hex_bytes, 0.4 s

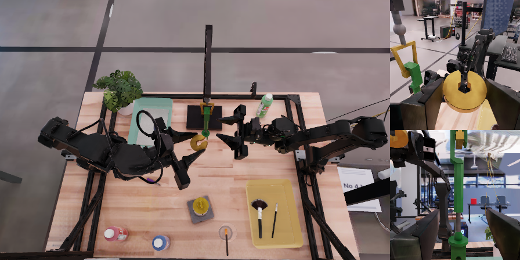R 71 683 329, -94 -34 5, 5 -1 100, 48. L -1 561 226, 89 19 41, 42 1 -91, 44. Camera 1025, -1 90 43, 100 1 0

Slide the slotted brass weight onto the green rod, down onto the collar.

86880B82E80080180060B8008008008008008009D8
